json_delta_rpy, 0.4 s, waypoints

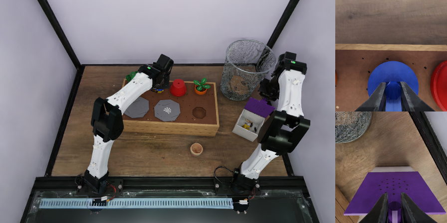R 346 -444 207, 20 -11 -97, -52 -85 -1, 13. L 472 44 163, 56 -3 -83, -5 -100 0, 15. Camera -177 4 938, 53 0 -85, -1 -100 0

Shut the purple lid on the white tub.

{"right": {"position": {"x": -34.5, "y": 22.5, "z": -11.6}, "rotation": {"roll": -11.0, "pitch": -16.4, "yaw": 1.3}, "grip": 0.11}, "left": {"position": {"x": -1.9, "y": 0.9, "z": -6.0}, "rotation": {"roll": 0.1, "pitch": 0.3, "yaw": 0.1}, "grip": 0.00}}
